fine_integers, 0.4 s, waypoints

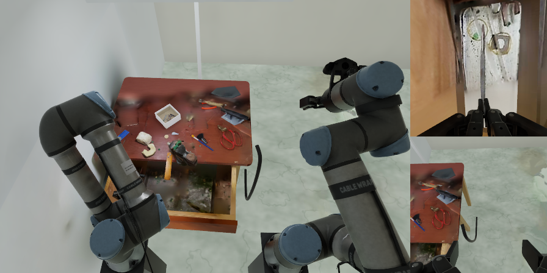R 374 -368 439, 50 0 -87, -2 -100 -2, 88. L 251 399 -144, -2 28 -96, -5 -96 -28, 5. Camera -171 -31 1068, 56 3 -83, 3 -100 -2
37414,-36808,43874,-30241,445,-8071,8758,25126,39880,-14409,-28603,620,435,458

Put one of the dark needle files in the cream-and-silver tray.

37415,-36807,43874,-30241,444,-8070,8760,24884,39830,-14834,-28612,631,426,0
